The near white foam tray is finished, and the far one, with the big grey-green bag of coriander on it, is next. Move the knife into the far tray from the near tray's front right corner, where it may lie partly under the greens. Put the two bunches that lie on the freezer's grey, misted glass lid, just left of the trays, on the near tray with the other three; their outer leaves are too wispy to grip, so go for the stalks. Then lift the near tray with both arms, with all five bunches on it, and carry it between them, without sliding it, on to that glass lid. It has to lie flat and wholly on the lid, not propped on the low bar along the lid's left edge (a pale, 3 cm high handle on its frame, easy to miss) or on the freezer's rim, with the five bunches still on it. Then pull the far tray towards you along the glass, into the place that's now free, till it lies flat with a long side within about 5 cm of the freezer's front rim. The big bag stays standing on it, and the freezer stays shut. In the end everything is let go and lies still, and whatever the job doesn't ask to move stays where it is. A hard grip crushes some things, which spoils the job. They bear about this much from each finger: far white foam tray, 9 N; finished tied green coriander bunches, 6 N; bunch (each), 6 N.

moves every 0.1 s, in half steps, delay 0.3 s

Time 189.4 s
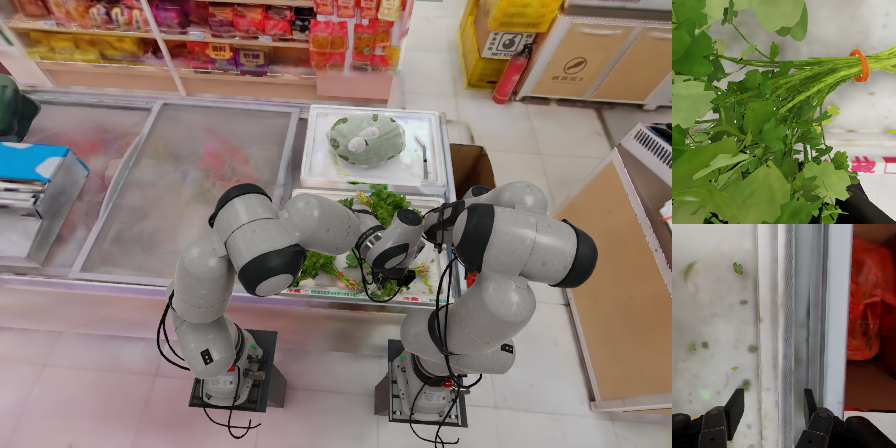C560 R603787389500600499600500491054e578633318 L547785354498598482600501492045e463644328

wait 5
L500482500
L500462500
L498424500500500500509
L494446497500500500509
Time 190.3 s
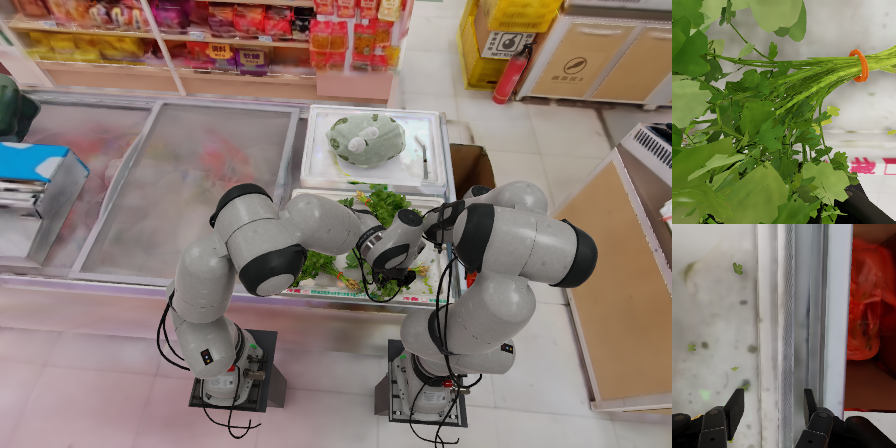C560 R603787389500600499600500491054e578633319 L547785355498598482600501492045e463644328

L494480497500500500507
R496502497 L504508499
L502504498
hold
